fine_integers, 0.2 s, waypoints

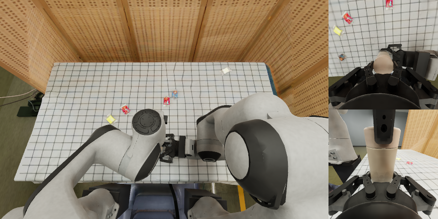R 271 10 65, 2 97 -26, 100 -2 0, 60. L 273 3 169, 0 0 -100, -1 -100 0, 61. Camera 167 -49 854, 36 3 -93, 7 -100 -1
27149,1000,6502,-14115,-13907,-10878,5977,27327,259,16912,31412,-187,8,6051

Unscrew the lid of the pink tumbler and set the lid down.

27164,1006,6492,-14120,-13911,-10873,1991,27331,218,17323,31385,-250,-19,2066
